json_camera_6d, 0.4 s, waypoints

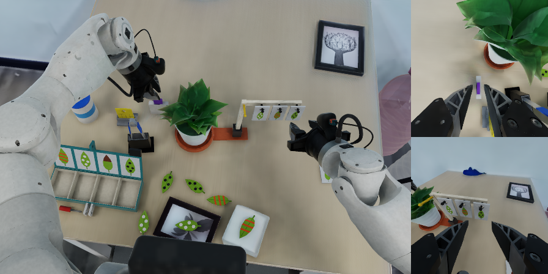R 244 -25 907, -20 -44 87, 98 -16 15, 45. L -142 -125 1036, 34 42 84, -4 90 -43, 23. Camera 988, 0 -43 -90
{"right": {"position": [0.244, -0.025, 0.907], "rotation": [-0.080, -0.883, -0.463, 0.976, -0.165, 0.145], "gripper": 0.045}, "left": {"position": [-0.142, -0.125, 1.036], "rotation": [0.940, -0.109, -0.324, -0.045, 0.900, -0.433], "gripper": 0.023}}

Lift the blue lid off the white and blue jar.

{"right": {"position": [0.245, -0.025, 0.907], "rotation": [-0.081, -0.883, -0.463, 0.976, -0.165, 0.145], "gripper": 0.044}, "left": {"position": [-0.242, -0.130, 1.013], "rotation": [0.933, 0.161, -0.322, -0.291, 0.863, -0.412], "gripper": 0.024}}
